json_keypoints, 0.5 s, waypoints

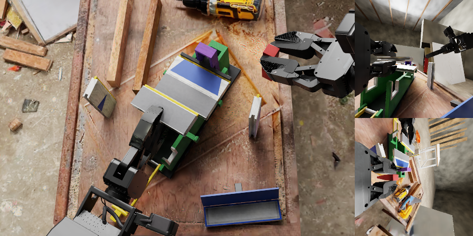R 469 -218 164, 70 57 -42, 63 -77 0, 22. L 433 21 139, 72 -69 -1, -5 -4 -100, 15. Camera 141 -52 849, 36 5 -93, -29 -94 -17
{"right": {"points": [385.0, -286.9, 214.3, 455.9, -202.0, 163.4, 482.4, -234.3, 163.6]}, "left": {"points": [345.7, 103.8, 139.7, 431.7, 20.4, 121.4, 433.4, 21.7, 156.3]}}

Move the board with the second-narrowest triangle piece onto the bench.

{"right": {"points": [384.9, -286.8, 214.4, 460.9, -208.1, 163.4, 477.2, -228.0, 163.4]}, "left": {"points": [350.2, 137.7, 166.3, 434.9, 53.1, 153.0, 441.1, 58.8, 171.1]}}
